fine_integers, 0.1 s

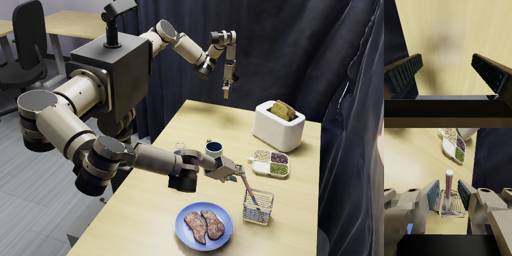R 582 -153 166, 40 60 -69, 78 18 60, 31. L 387 442 175, 0 -3 -100, 2 -100 3, 76. Camera 706 -1010 968, -28 78 -56, 94 34 0
58212,-15280,16589,15928,24081,12249,3104,38734,44232,17519,31139,284,51,7560

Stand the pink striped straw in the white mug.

58733,-14598,15800,16114,24050,12273,2775,38734,44232,17519,31139,284,51,7560
